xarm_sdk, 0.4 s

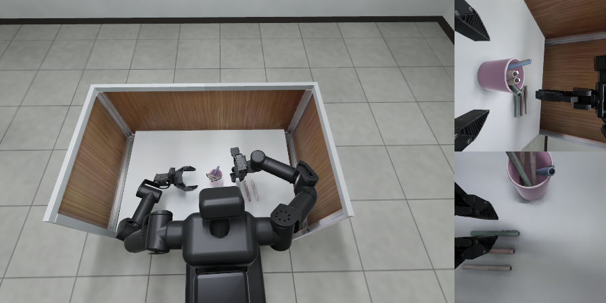R 361 -101 116, 1 4 -100, 19 -98 -3, 29. L 383 137 100, 16 -94 -31, -99 -17 0, 108. Camera -116 -19 1400, 46 -1 -89, -2 -100 0
right.set_servo_cartesian([361.4, -100.8, 116.0, -178.1, -0.9, 11.0])
right.set_gripper_position(227)
left.set_servo_cartesian([383.4, 137.2, 99.8, 179.8, -72.1, -79.9])
left.set_gripper_position(846)

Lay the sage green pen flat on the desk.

right.set_servo_cartesian([353.4, -101.3, 134.4, -178.4, -3.3, 11.5])
right.set_gripper_position(229)
left.set_servo_cartesian([383.4, 137.0, 99.7, 179.7, -72.1, -79.8])
left.set_gripper_position(847)
